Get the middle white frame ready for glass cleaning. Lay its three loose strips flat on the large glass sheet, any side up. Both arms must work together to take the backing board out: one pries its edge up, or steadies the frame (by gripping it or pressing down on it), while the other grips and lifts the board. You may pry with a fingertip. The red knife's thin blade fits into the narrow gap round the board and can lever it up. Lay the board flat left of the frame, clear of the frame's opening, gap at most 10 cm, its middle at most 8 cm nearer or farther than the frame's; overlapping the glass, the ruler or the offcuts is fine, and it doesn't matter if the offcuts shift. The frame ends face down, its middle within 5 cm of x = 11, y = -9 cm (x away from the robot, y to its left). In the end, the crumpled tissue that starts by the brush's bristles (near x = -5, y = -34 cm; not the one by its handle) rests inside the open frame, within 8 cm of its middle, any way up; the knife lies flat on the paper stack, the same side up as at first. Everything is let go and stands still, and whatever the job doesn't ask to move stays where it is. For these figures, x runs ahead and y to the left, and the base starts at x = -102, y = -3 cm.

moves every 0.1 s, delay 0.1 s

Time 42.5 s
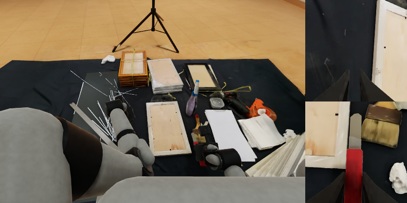C546 R558670336491582556599500515023e570609230 L478668379531581549589457515014e490595284

L560512467489511493500e502508487
L549510468490510494500e501507489
L538508472491508496500e501505491
L526506477493506498500e501503493
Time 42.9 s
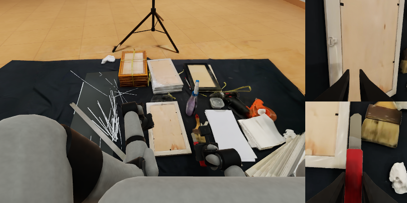C546 R558670336491582556599500515023e570609230 L504671368547582532585448507014e492598279

L514505485496503499500e500503495
L502505491e499502496
L496505495
L496503497
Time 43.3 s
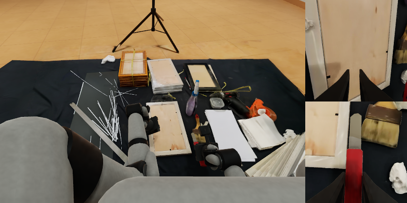C546 R558670336491582556599500515023e570609230 L510671363551582526584446506014e492599278

L497502498
L497502498
L497502498
L497502498
L498501498
hold
